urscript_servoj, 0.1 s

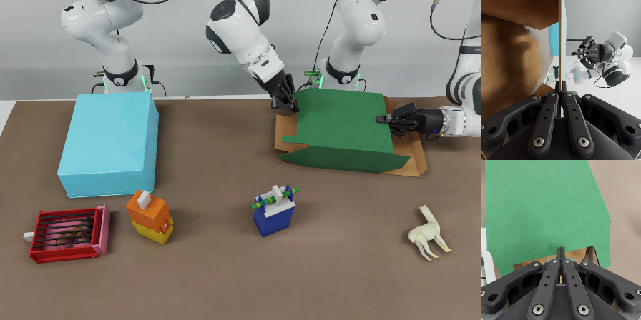R joints 31 7 28 -127 33 167 -38, 343 165 158, 14 59 -80, 93 -35 -9, 1. L joints 92 35 -60 -133 -33 90 50, 361 419 123, -10 -99 -6, -1 -6 100, 5. Camera 1052 -30 889, -59 4 -81, 4 100 2
servoj([0.5410, 0.1237, 0.4843, -2.2241, 0.5681, 2.9124, -0.6578]) # right
rq_move(253) # right
servoj([1.6100, 0.6122, -1.0424, -2.3191, -0.5845, 1.5722, 0.8723]) # left
rq_move(241) # left

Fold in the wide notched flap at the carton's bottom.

servoj([0.5394, 0.1425, 0.5028, -2.2050, 0.5626, 2.8996, -0.7440]) # right
rq_move(254) # right
servoj([1.6186, 0.5796, -1.0567, -2.3432, -0.5864, 1.5952, 0.8814]) # left
rq_move(254) # left
